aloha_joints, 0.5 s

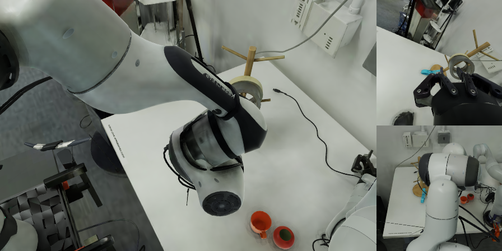R joints -10 24 -7 -125 93 117 -8, 618 15 224, 51 75 -41, 77 -18 62, 46. Camera 288 -407 865, 29 55 -78, 88 -47 0
[-0.181, 0.424, -0.114, -2.179, 1.627, 2.049, -0.132, 0.53]

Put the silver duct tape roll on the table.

[-0.207, 0.491, -0.099, -2.131, 1.725, 2.015, -0.140, 0.53]
